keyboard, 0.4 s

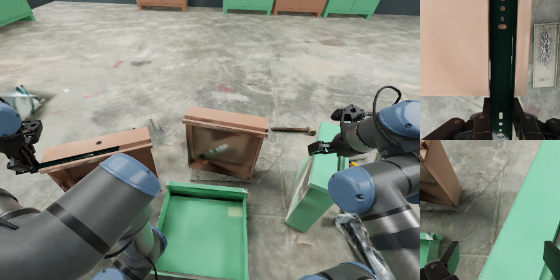R 403 495 440, 3 88 48, 100 -2 -3, 87. L -594 566 414, 0 100 -1, 35 0 -94, 24. Camera 927, 2 71 71, 100 -3 0

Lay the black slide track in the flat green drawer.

L> d1 r38 w1 x24
